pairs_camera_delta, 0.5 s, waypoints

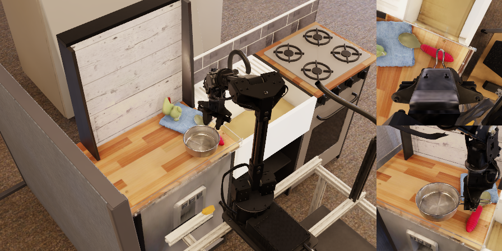R 70 -9 1305, -1 69 73, 87 36 -33, 22. Camera 1134, 0 -71 -71

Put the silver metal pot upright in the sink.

position x=+15 y=-11 z=+11 rotation rx=+0.0 ry=-14.2 rz=-15.1 grip=-22
